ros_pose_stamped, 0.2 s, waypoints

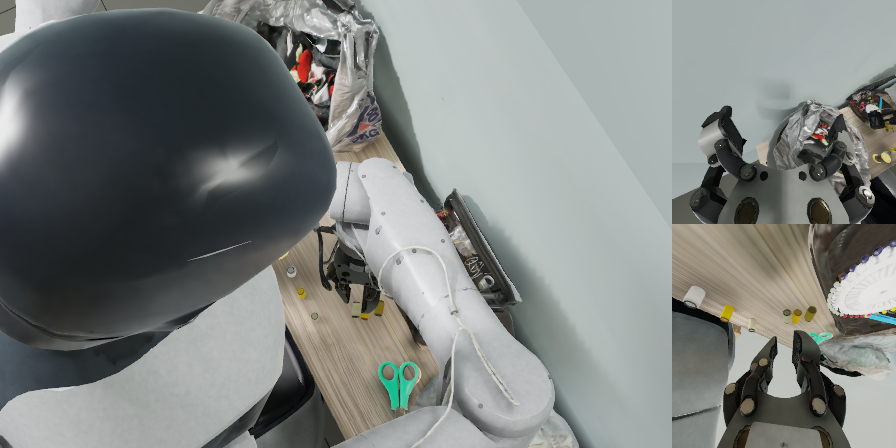R 234 -40 58, -24 -32 -92, 82 -58 -1, 21. L 353 438 329, 88 -38 -30, -39 -92 1, 121. Camera 122 -185 1204, 12 22 -97, 88 -47 0
right_pose: {position: {x: 0.2338, y: -0.0402, z: 0.0580}, orientation: {x: 0.869, y: 0.450, z: -0.183, w: 0.089}}
right_gripper: {position: 0.0206}
left_pose: {position: {x: 0.3525, y: 0.4379, z: 0.3290}, orientation: {x: 0.790, y: -0.159, z: 0.580, w: 0.123}}
left_gripper: {position: 0.1206}

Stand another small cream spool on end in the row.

right_pose: {position: {x: 0.2360, y: -0.0384, z: 0.0580}, orientation: {x: 0.868, y: 0.454, z: -0.179, w: 0.092}}
right_gripper: {position: 0.0204}
